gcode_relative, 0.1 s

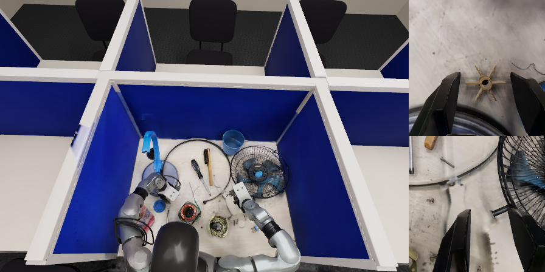R 296 -207 104, 56 19 -81, 47 -88 11, 33. L 278 111 16, -26 -39 -88, -85 53 2, 48. Camera 56 -48 1059, 49 2 -87, 7 -100 1

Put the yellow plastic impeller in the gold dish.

T1 G91 G1 X-6.9 Y-9.8 Z2.6 A0.4 B0.1 C0.4 S33.7
T2 G91 G1 X0.0 Y0.0 Z0.0 A0.0 B0.0 C0.0 S49.0
